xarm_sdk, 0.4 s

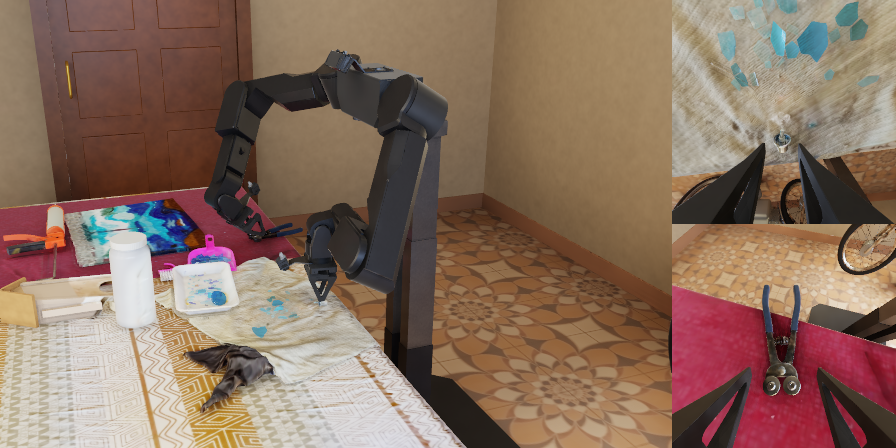R 331 -380 41, -67 -20 -71, -29 96 0, 74. L 303 110 39, 1 -1 -100, -18 -98 1, 36. Base. Camera 852 1621 805, -34 -88 -34, -93 36 0
right.set_servo_cartesian([331.2, -380.4, 40.6, 179.8, -44.7, -162.9])
right.set_gripper_position(626)
left.set_servo_cartesian([302.8, 109.9, 38.6, 179.6, -0.4, -10.4])
left.set_gripper_position(307)
base.move(0.0, 0.0, 0.0)

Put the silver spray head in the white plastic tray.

right.set_gripper_position(640)
left.set_servo_cartesian([302.7, 107.6, 27.6, 179.4, -0.4, -10.6])
left.set_gripper_position(320)
